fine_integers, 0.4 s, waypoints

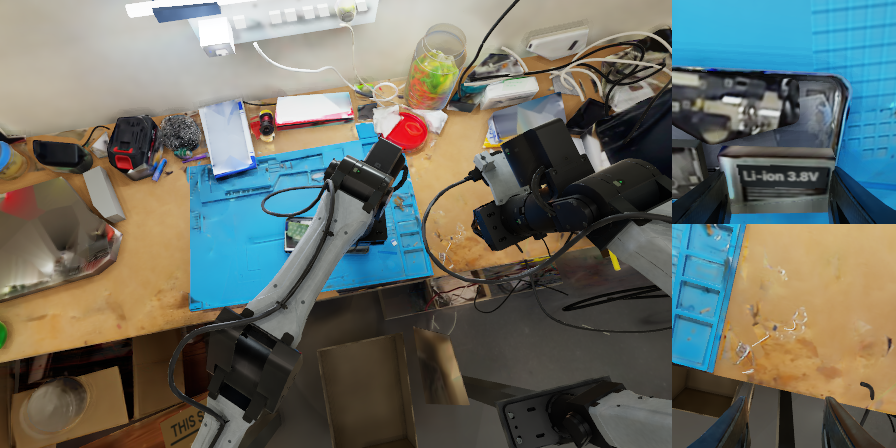R 325 -236 136, 24 6 -97, 22 -98 0, 39. L 375 -27 34, 1 -1 -100, -15 -99 1, 50. Camera 185 49 712, 31 -7 -95, -21 -98 0
32463,-23554,13625,-30702,-3444,-3791,3881,37503,-2684,3440,31188,-2380,234,4965

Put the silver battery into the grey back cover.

32490,-23546,13616,-30646,-3473,-3832,3864,37266,-2838,3240,31179,-2520,-41,4344
